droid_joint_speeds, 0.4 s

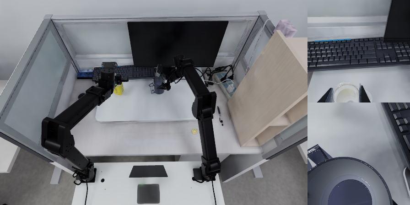R joints 13 139 134 -65 -41 -59, 500 -68 150, 9 71 -70, 99 -15 -2, 74. L joints -22 90 70 -6 -19 -10, 474 183 244, 89 1 -46, 1 -100 0, 27. Camera -186 -27 950, 56 0 -83, -1 -100 0

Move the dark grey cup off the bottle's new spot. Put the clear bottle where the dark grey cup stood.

[0.00, -0.01, -0.02, 0.01, 0.00, 0.00, 0.61, 0.01, 0.00, -0.01, 0.01, 0.01, 0.00, 1.00]
